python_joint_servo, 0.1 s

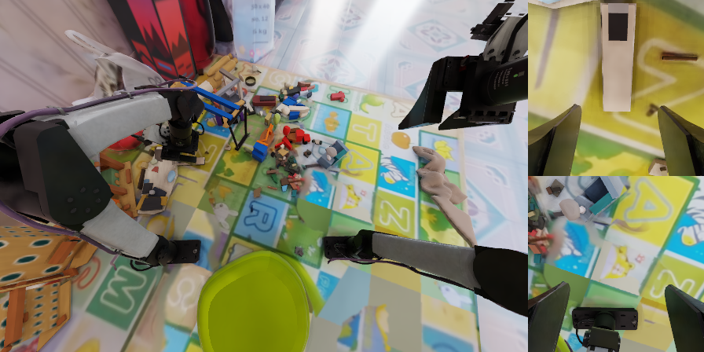R joints -11 85 111 -88 -6 -9, 271 -353 319, 48 0 -88, -2 -100 -2, 87. L joints -14 112 82 -68 -24 -108, 337 265 59, -2 42 -91, 100 4 0, 68. Camera 62 7 571, 34 -3 -94, -2 -100 2
right.servo_j([-0.199, 1.476, 1.929, -1.530, -0.103, -0.155])
right.gripper.move(0.087)
left.servo_j([-0.245, 1.948, 1.425, -1.179, -0.415, -1.883])
left.gripper.move(0.068)

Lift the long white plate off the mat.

left.servo_j([-0.244, 1.949, 1.421, -1.172, -0.415, -1.881])
left.gripper.move(0.067)
